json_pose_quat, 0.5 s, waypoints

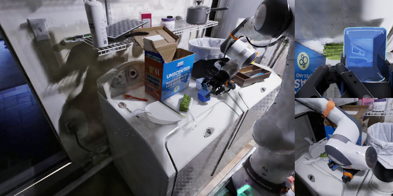R 421 -196 58, 13 78 -61, -98 18 1, 57. Camera 17 517 567, 65 -48 -59, -58 -81 1
{"arm": {"position": [0.421, -0.196, 0.058], "rotation": [0.335, -0.575, 0.690, 0.285], "gripper": 0.057}}

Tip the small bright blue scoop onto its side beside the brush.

{"arm": {"position": [0.421, -0.195, 0.044], "rotation": [0.334, -0.575, 0.690, 0.284], "gripper": 0.017}}
